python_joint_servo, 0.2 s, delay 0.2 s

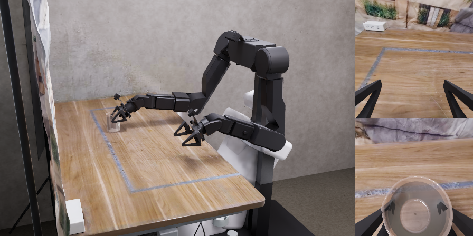R joints -29 8 -3 -68 -8 1 38, 633 -287 66, 86 -4 -51, -7 -100 -5, 67. L joints -1 -4 1 114 7 2 -44, 444 217 125, 93 -3 -36, -1 -100 5, 99. Camera 1004 1677 791, -33 -88 -34, -94 35 0
right.servo_j([-0.508, 0.132, -0.051, -1.186, -0.141, 0.023, 0.668])
right.gripper.move(0.067)
left.servo_j([-0.024, -0.077, 0.015, 1.989, 0.126, 0.031, -0.761])
left.gripper.move(0.099)

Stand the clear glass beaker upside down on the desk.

right.servo_j([-0.516, 0.108, -0.149, -1.229, -0.315, 0.052, 0.750])
right.gripper.move(0.027)
left.servo_j([0.010, 0.054, -0.018, 1.976, 0.211, 0.079, -0.788])
